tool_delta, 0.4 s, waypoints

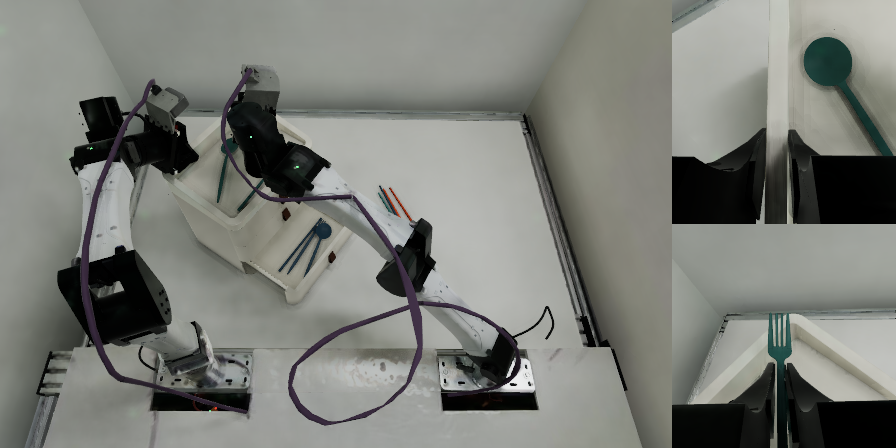R -168 627 619, -24 13 96, 95 24 20, 6. L -295 697 575, 48 51 71, 83 -1 -56, 16. Camera 964, 2 87 50, 100 -2 0

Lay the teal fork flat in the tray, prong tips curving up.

R496500499500498498494 L500500500500499500484
